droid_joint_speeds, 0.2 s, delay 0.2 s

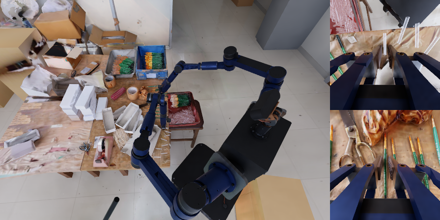R joints -8 74 -29 117 47 -26, 715 -142 20, 36 35 -87, 69 -72 0, 14. L joints -3 83 -49 79 -77 -95, 456 67 17, 0 0 -100, -64 77 0, 14. Camera 23 523 1077, 41 -44 -80, -74 -67 -1

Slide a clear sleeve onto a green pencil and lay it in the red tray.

[-0.01, 0.01, 0.03, 0.05, 0.01, -0.09, 0.95, 0.00, 0.00, 0.00, 0.00, 0.00, 0.00, 0.95]
